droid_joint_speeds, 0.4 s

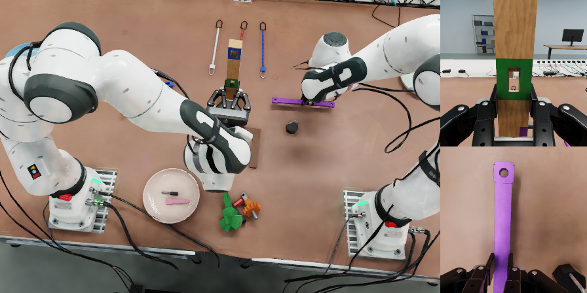R joints 35 15 -3 -141 4 156 118, 409 -271 45, -1 0 -100, -100 -1 1, 20. L joints -52 23 -35 -131 105 81 -150, 310 18 271, 100 -6 4, -6 -100 2, 37. Camera -283 21 1153, 39 2 -92, 8 -100 1

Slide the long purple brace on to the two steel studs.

[0.00, 0.01, 0.00, 0.00, 0.00, 0.01, 0.00, 1.00, 0.00, 0.00, 0.00, 0.00, 0.00, 0.00, 0.00, 1.00]
